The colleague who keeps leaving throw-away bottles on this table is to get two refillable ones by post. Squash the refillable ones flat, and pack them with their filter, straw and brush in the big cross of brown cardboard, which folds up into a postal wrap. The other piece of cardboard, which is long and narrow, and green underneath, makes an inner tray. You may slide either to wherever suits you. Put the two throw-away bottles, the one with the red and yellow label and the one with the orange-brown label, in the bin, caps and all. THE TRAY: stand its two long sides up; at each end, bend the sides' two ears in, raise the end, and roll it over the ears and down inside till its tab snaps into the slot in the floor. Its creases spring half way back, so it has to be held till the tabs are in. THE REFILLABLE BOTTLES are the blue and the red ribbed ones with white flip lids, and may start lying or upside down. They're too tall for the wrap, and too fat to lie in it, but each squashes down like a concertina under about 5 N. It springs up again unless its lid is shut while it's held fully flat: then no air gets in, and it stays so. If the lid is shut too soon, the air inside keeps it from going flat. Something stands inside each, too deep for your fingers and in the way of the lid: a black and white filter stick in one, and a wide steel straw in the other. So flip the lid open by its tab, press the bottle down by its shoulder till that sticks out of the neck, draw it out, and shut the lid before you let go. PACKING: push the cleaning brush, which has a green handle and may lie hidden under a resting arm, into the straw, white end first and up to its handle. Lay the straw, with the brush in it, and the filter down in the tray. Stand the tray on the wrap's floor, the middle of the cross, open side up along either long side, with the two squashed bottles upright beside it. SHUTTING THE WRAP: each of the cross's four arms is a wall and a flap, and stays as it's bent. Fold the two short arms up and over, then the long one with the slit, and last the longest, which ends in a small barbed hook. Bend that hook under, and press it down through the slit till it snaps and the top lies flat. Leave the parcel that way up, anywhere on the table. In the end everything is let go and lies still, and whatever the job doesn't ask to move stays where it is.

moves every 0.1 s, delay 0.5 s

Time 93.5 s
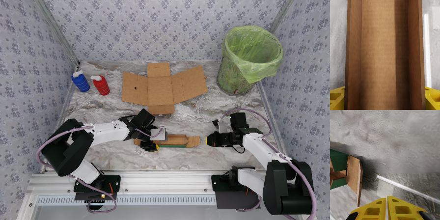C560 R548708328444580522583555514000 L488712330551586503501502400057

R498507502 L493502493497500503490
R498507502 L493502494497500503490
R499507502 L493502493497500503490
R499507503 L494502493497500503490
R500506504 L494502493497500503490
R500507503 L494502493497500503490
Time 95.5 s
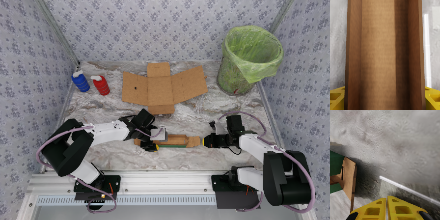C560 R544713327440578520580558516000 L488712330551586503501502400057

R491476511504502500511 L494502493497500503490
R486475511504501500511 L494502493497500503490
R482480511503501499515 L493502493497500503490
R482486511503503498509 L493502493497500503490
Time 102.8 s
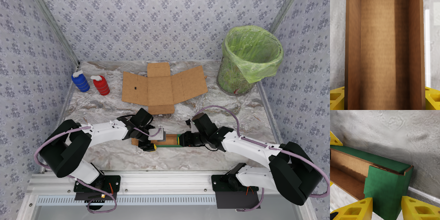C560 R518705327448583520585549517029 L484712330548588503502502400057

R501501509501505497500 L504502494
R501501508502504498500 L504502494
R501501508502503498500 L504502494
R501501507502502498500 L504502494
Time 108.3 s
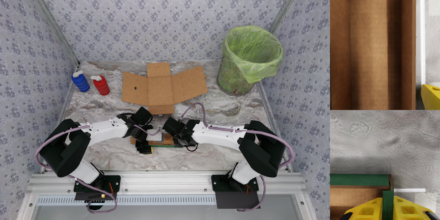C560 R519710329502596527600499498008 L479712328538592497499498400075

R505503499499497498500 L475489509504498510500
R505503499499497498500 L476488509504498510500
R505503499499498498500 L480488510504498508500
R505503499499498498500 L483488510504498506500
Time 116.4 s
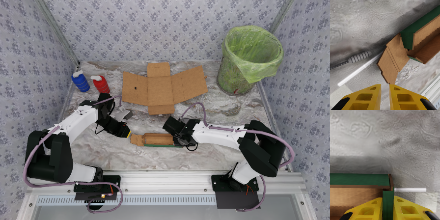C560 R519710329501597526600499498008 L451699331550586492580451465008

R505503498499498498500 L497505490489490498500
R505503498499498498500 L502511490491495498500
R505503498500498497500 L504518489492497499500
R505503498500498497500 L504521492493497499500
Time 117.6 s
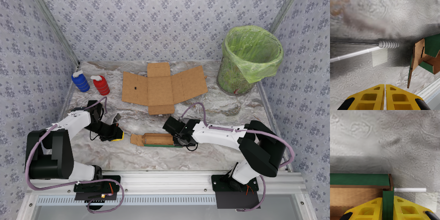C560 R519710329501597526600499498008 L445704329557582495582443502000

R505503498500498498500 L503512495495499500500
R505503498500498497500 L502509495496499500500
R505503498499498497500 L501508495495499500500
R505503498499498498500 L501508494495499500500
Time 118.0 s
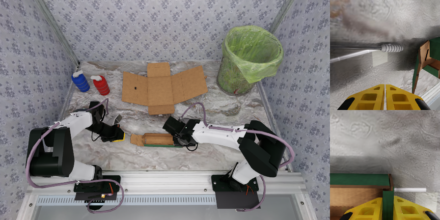C560 R519710329501597526600499498008 L446707330557582494582443502000

R505503498500498498500 L501508494495499500500
R505503498500498497500 L501507495496499500500
R505503498500498497500 L501504496497499500500
R505503498500498498500 L501502499
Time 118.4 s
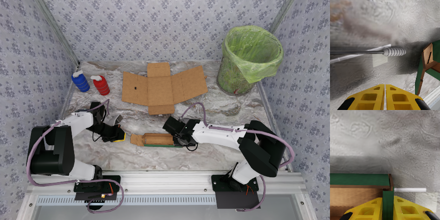C560 R519710329501597526600499498008 L446708330557582495582443502000

R505503498499498498500
R505503498499498497500
R505503498500498498500
R505503498500498497500
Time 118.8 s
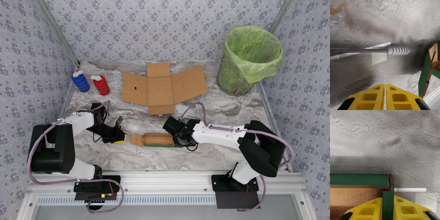C560 R519710329501597526600499498008 L446710328557582492582444505000

R505503498500498497500
R505503498500498498500 L507498499500500499500
R505503498499498497500 L514497498500500498500
R505503498499498497500 L518494498500500497514
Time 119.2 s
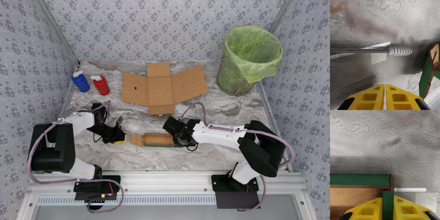C560 R519710329501597526600499498008 L447710328557582492582444506000

R505503498500498498500 L519490500501499496506
R505503498500498498500 L517485503502498495500
R505503498499498497500 L516481505503498495500
R505503498500498497500 L517479505503498495507
R505503498500498498500 L518478505503498496507
R505503498500498498500 L520479507504498497510
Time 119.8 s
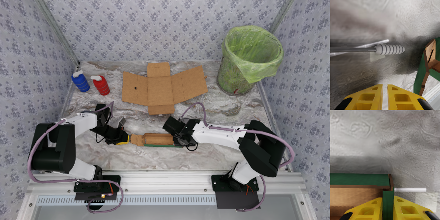C560 R519710329501597526600499498008 L452710326558581489581442506009

R505503498500498497500 L521480509505498497507
R505503498499498497500 L522481511505498498512
R505503498500498498500 L522483512506498498508
R505503498500498498500 L523484513506498499510
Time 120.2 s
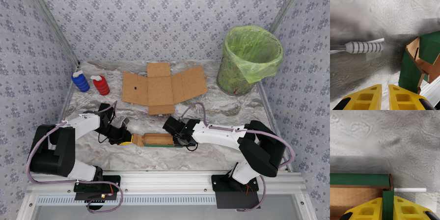C560 R519710329501597526600499498008 L456707325561578487579440508009

R505503498500498498500 L523486515507498499507
R505503498500498498500 L517487516507498500500
R505503498500498498500 L514489518508497502500
R505503498499498498500 L512491518508497503500
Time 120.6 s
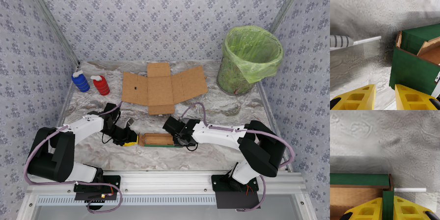C560 R519710329501597526600499498008 L463705323561578485579440509024

R505503498500498498500 L512493518508498505500
R505503498500498498500 L509493519509498505500
R505503498499498498500 L509494520509498507500
R505503498500498498500 L509496519509499509500
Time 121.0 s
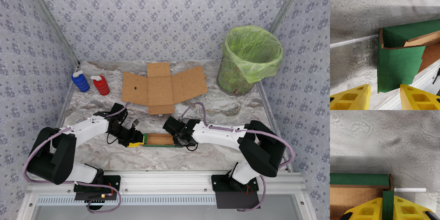C560 R519710329501597526600499499008 L468704322561577484579439509030

R505503498500498498500 L509498520508499511500
R505503498500498498500 L507498519508499510500
R505503498500498498500 L503497519507498507500
R505503498500498498500 L501495517507498504500
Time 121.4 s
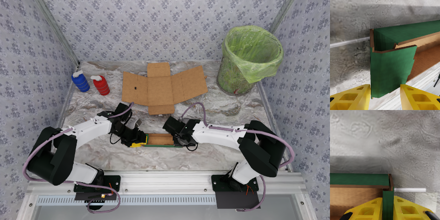C560 R519710329501597526600499499008 L471705322557581485582444509030

R505503498499498498500 L500495517506498503500
R505503498500498498500 L500495516506498503500
R505503498500498498500 L500495516507498503500
R505503498500498498500 L500495513506499502500
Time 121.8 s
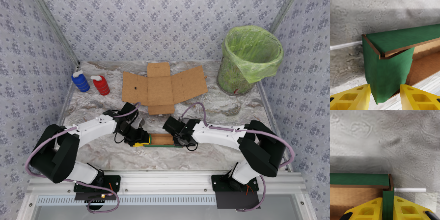C560 R519710329501597526600499499008 L473706323550585485586450506030

R505503498500498498500 L500497508504499501500
R505503498499498498500 L501497505
R505503498500498498500 L501498503
R505503498500498498500 L501498502
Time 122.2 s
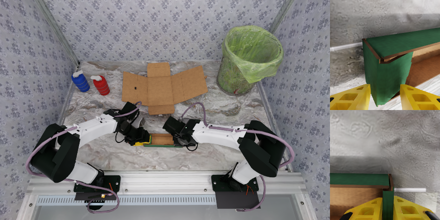C560 R519710329501597526600499499008 L473705325549586488587452506030

R505503498500498498500 L501498502
R505503498500498498500 L501498502
R505503498500498498500 L501498502
R505503498499498498500 L501498502
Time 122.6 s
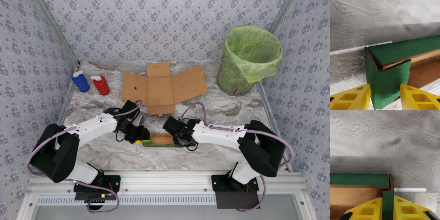C560 R519710329501597526600499498008 L473705326547587490588453506030

R505503498499498498500 L501498502
R505503498500498498500 L501498502
R505503498500498498500 L501498502
R505503498500498498500 L501498501
R505503498500498498500 L501498502
R505503498500498498500 L501498501
R505503498500498498500 L501499501
R505503498500498498500 L501499501
R505503498500498498500 L501499501
R505503498499498498500 L501499501
R505503498500498498500
R505503498500498498500
R505503498500498498500
R505503498500498498500
R505503498500498498500 L500503499499501506500
R505503497500498497500 L500505499500501512500
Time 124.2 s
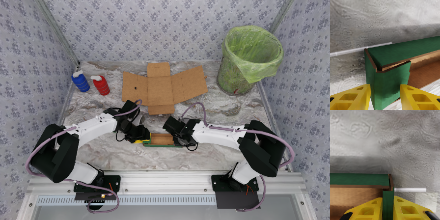C560 R519710329501597526600499498008 L473705327548587491588453505030

R505503498500498498500 L500507500499501517500
R505503497499498498500 L497512497497501521500
R504503497499498498500 L496515496496500521495
R504503497499498498500 L495516496496500521495
R504503497499498498500 L494515496496500520492
R504503497499497498500 L494515495496500519494
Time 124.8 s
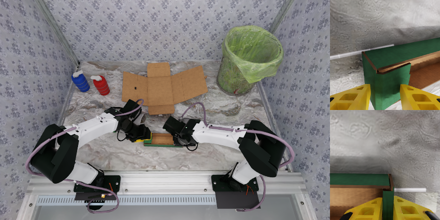C560 R519710329501596526600499498008 L474704328542591494591458502031

R504503497499497498500 L494514495496500518488
R504503497499498498500 L494514495496501518491
R504503497499498498500 L494513495496501517489
R504503497499497498500 L495513495496501516493
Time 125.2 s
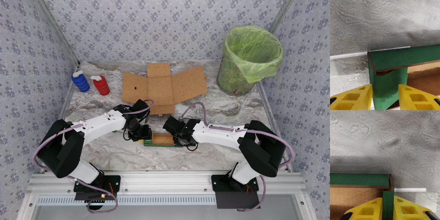C560 R519710329501596526600499498008 L473706328524597494597476501024

R504503497499497498500 L496512495496500511500
R504503497499498498500 L498512495496498507500
R504503497499498498500 L498512495496498505500
R504503497499498498500 L498512495496498505500
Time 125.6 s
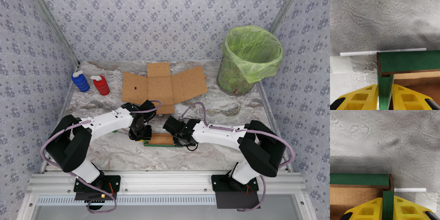C560 R519710329501596526600499498008 L471707329507600494600493500010

R504503497499498498500 L498512495496498505500
R504503497499497498500 L498512495495498505500
R504503497499498498500 L498512495496498504500
R504503497499498498500 L498512495496498503500
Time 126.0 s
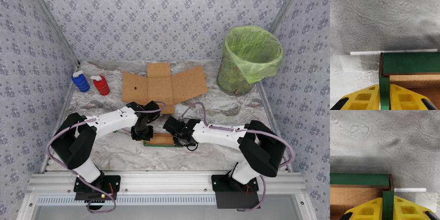C560 R519710329501596526600499498008 L471707329501600495600499499009

R504503497499497498500 L498512495496498503500
R504503497499498498500 L498512495496498503500
R504502497499498498500 L498509495496498503505
R504501497499498498500 L498506495496498503505
R504501497499497498500 L498503495496498503515
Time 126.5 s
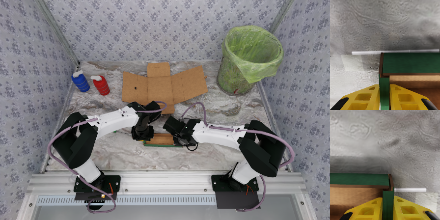C560 R519710329501596526600499498008 L471707329500600495600500498009

R504500497499498498500 L496499494495500503512
R504500497499498498500 L493485493495500503506
R504499497499498498500 L488472490494501504500
R504499497499497498500 L485461489494501504500
R504497497499497498500 L472460487494501504500
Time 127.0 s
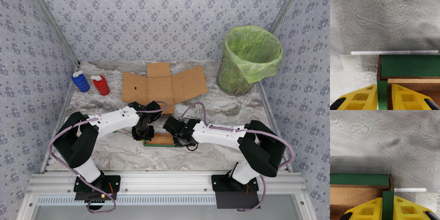C560 R519710329501596526600499498008 L472707329500600495600500501019

R504496497500497498500 L459462485494501504500
R504494497500497498500 L445468482492501506500
R504494497499497498500 L452480480491502507500
R503494482499497498500 L466490478490504507500
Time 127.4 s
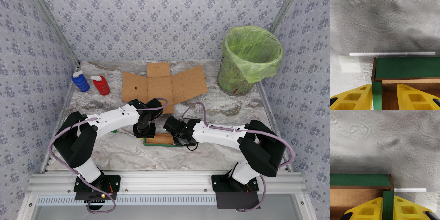C560 R519710329501597526600499498008 L474701331501600496600499501025

R503495469499497498500 L478498477490505507500
R504495462499498498500 L482500479491504507500
R506495460 L484500480491503506500
R508495466 L484500481492503506500
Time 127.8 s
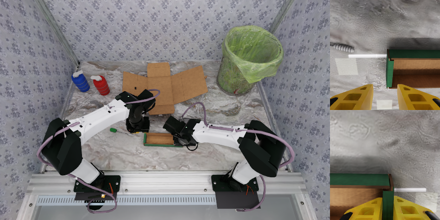C560 R519710329501597526600499498008 L466690334504600500600496504025

R508495471 L486500482492503505500
R508495475 L488500485494502504500
R508495479 L491500488495501503500
R508495482 L494500491497500502500
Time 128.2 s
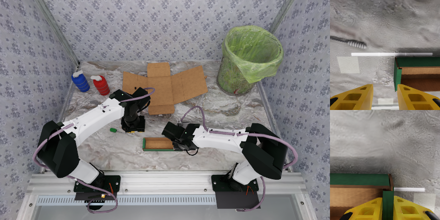C560 R518710322501596527600499501008 L464689332503600498600497502025

R508495483 L496501494
R507495483 L498502496
R507497486 L499502498
R507500489
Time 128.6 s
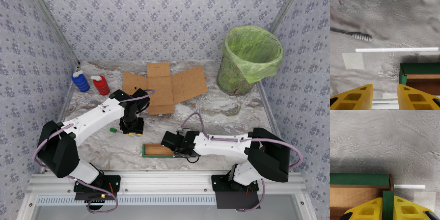C560 R518710315501596526600499500008 L461689329499600493600501499025

R508500492
R508499492
R507499492500499498505
R507499492500498498505
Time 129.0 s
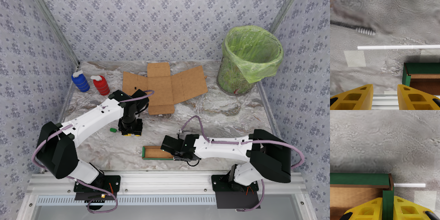C560 R518710313501596526600499499008 L460689328498600492600502499025

R507499492
R503496496
R500494498
R499494500
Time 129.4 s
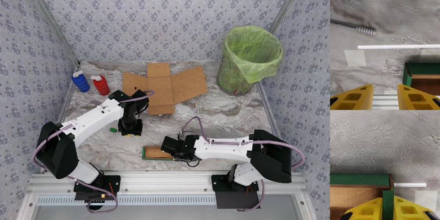C560 R518710313501596526600499498009 L460689328498600491600502499025

R499494501501500501511
R499495502501501501511
R498497502501501501506
R497497502
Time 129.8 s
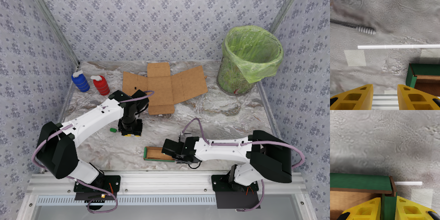C560 R521711310504597525600496500012 L460689328498600491600502499025

R497498502
R497498502
R497498502
R497498502
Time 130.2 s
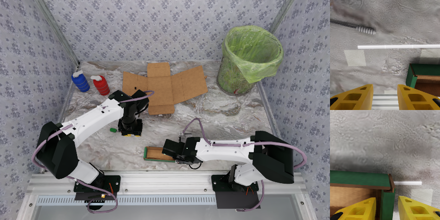C560 R521710310504597525600496500023 L460689328498600491600502499025

R497498502
R497498502
R497498502
R497498502
R498498502
R498498502
R499499501
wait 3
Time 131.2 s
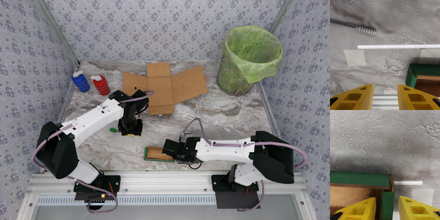C560 R521710310503597525600496500023 L460689328498600491600502500025

R499485501 L495499511504498502509
R499470500 L490498520508495503509
R500457500 L485497529512493504505
R506470498 L487497526511495504500
R512489496498500495500 L483494532515494506509
R516504495497500492500 L479492539518492508509
R513506495497500493500 L480492536517493507500
R509506497498499495500 L477489540520492508508
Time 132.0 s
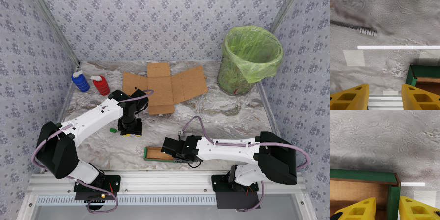C560 R517701311499596527600502500023 L459689330498600494600502503033

R507505497498499496500 L476487544522491508508
R506505498498500496500 L479488537519492507500
R505505498499500497500 L476488540520491508508
R503505499 L474488543522491509508
